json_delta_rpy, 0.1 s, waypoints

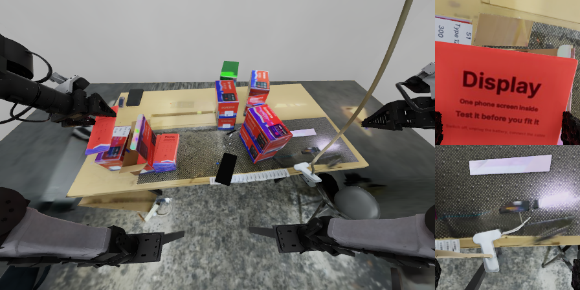R 274 -471 297, 46 2 -89, 1 -100 -2, 94. L 372 383 248, 38 -22 -90, 13 -95 28, 82. Camera 55 15 546, 54 -4 -84, -5 -100 2

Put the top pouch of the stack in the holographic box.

{"right": {"position": {"x": -0.1, "y": 0.2, "z": 0.1}}, "left": {"position": {"x": 3.8, "y": -11.0, "z": -46.1}, "rotation": {"roll": -8.8, "pitch": 5.9, "yaw": -2.0}, "grip": 0.63}}
